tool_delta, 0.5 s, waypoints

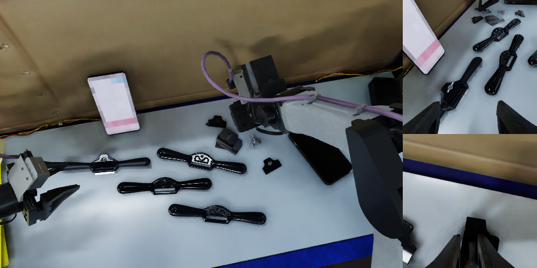R 102 724 389, -19 88 44, 91 0 41, 14. L -261 629 194, 74 44 51, 57 -1 -82, 49. Camera 739, 0 91 42, 100 0 0

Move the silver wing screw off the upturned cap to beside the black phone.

R503544462506500490495 L500500500500500500501
